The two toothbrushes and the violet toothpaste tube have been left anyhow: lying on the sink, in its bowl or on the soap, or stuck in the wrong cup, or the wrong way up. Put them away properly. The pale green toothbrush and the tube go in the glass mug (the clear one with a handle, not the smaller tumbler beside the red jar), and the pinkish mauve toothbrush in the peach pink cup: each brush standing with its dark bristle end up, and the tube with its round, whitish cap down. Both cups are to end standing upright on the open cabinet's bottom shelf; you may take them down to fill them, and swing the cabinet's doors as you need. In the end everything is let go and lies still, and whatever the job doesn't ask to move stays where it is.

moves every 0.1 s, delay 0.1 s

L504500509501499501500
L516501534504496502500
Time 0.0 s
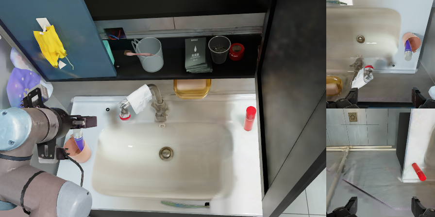C559 R595691341504587549400500509088 L414691355505587550400501508088

L537503567509492503500
L564506599514487504500
L558505586513489503500
L582508597518487502500
L602510597521486500500
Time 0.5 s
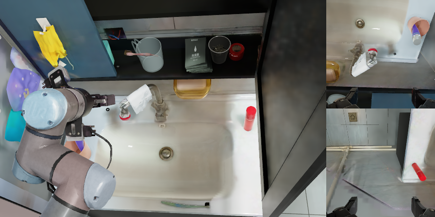C559 R595691341504587549400500509088 L427692377497581558400497499088

L587509576518489499500
L600511571520488497500
L599512558520489495500
L587510545517491495500
L564508530513494496500
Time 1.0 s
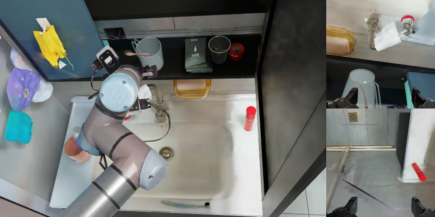C559 R595691341504587549400500509088 L456696399490568573401501486088

L540504517508496497500
L522502508504498498500
L511500504
L506500502
L503499501
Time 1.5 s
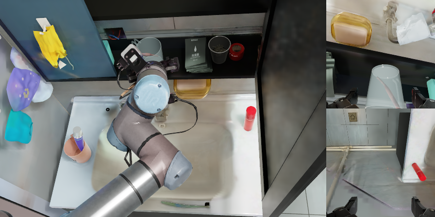C559 R595691341504587549400500509088 L465697403489564576402504483088

hold
hold
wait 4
L498501503502498502500
L498501506505497503500
L496501511509493504500
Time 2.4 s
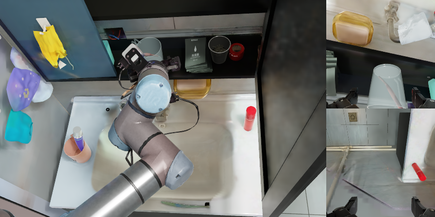C559 R595691341504587549400500509088 L466696404489563577402504482088

L496502516512490506500
L496502514510491505500
L496502515511490505500
L496502515511490505500
L496502514510491505500
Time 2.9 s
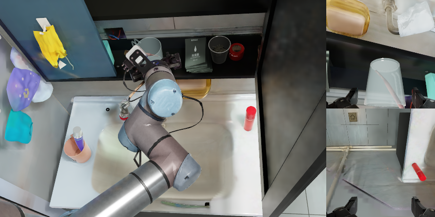C559 R595691341504587549400500509088 L464697408478553582404501473088

L496502514509492504500
L496503513508493504500
L496503513507494503500
L496504512505496503500
L497505511504497502500
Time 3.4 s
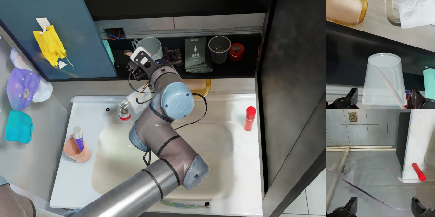C559 R595691341504587549400500509088 L463697412470545584406500466088

L496505510502498502500
L496505510
L496505509
L496504508
L497504507
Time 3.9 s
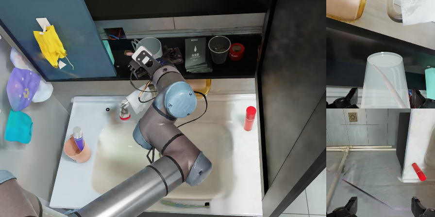C559 R595691341504587549400500509088 L462698415468543585406499465088

L497504506
L497503506
L497503506
L498503505
L498502504
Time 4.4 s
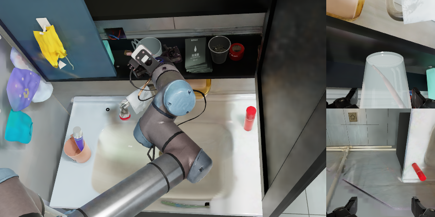C559 R595691341504587549400500509088 L462699417468543585406499465088

L498502504
L498502504
L498502504
L498502504
L498502504
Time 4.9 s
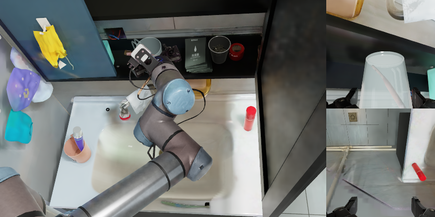C559 R595691341504587549400500509088 L461700418468543585406499465088

L498503504
L498503504
L498503504
L499502504
L499502503
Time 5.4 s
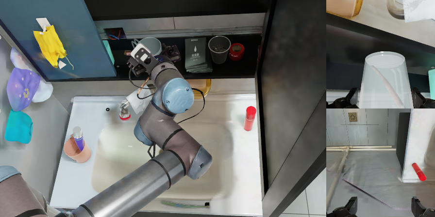C559 R595691341504587549400500509088 L461700419468543585406499465088

L499501502
L499501501501499500460
L499501501501499500460
L499500500501499500460
L500501500
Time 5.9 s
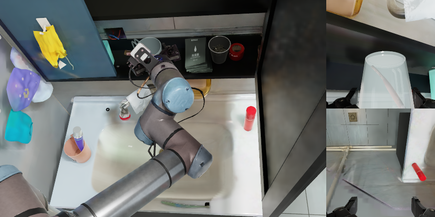C559 R595691341504587549400500509088 L461700419467542585407500464079

L500501500500500500460
L500501500500500500460
L501501500499501500460
hold
hold
hold
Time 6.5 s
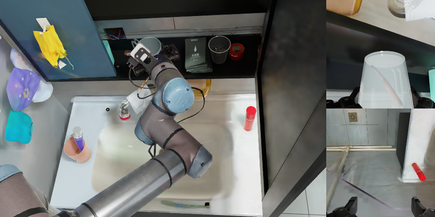C559 R595691341504587549400500509088 L461700419467542585407500464079

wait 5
L499499500
L499498500
L496496500500499500490
L493495500
L487495499500496500490
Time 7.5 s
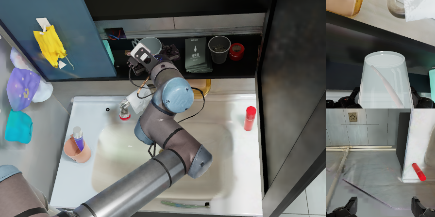C559 R595691341504587549400500509088 L461700419468542585407499464079

L482495499500494500490
L478495499500492499490
L476495499501491499490
L474496499501491499490
L474496499501491500490
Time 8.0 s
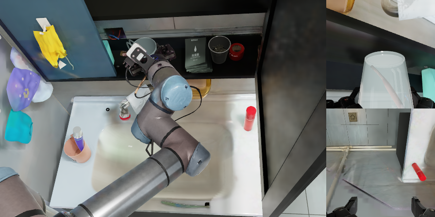C559 R595691341504587549400500509088 L455700419462543582409499458079

L480496500501493500490
L481496500501493500490
L482496500501494500490
L484496500500495500490
L485497500500495499490
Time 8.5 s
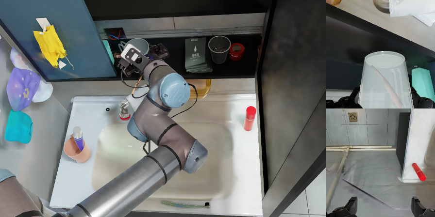C559 R595691341504587549400500509088 L449700419456542579412499452079

L487498500500496499490
L489499500501497499490
L491500500
L494500500
L496500500
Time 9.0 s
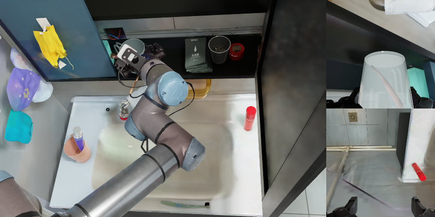C559 R595691341504587549400500509088 L446700419454542578414500449079

L497500500500499500514
L498500500500499500508
L498500499500499500508
L498500500500500500508
L499500500500500500508
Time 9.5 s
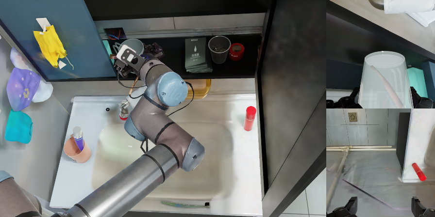C559 R595691341504587549400500509088 L446700419453542578414500449087

hold
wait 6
L501499498
L501498497
L503497495
L504497493
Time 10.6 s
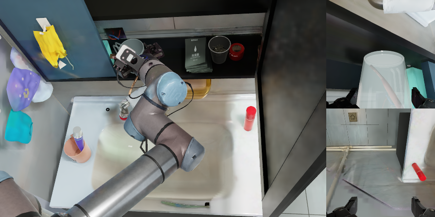C559 R595691341504587549400500509088 L446700419453542578414500448087

L505497493
L505497493
L505498493
L505498493
L505499494499501500500
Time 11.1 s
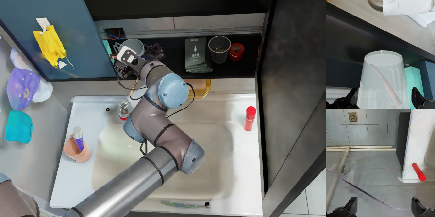C559 R595691341504587549400500509088 L447699417453542578414500448087

L505499494
L505499495
L504500495
L504500496
L504500496498501500500
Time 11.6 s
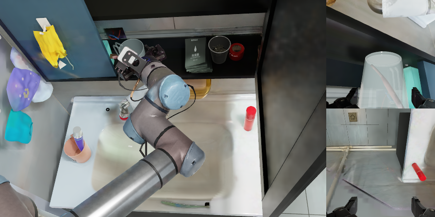C559 R595691341504587549400500509088 L448698415454542578414500449087

L504501497
L504501497
L505500497498501499500
L505500497
L505500497498501499500
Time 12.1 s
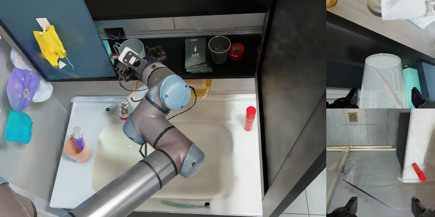C559 R595691341504587549400500509088 L448699414454544577414499450087

L505500497
L505500497498502499500
L504500497
L504500498
L503500498
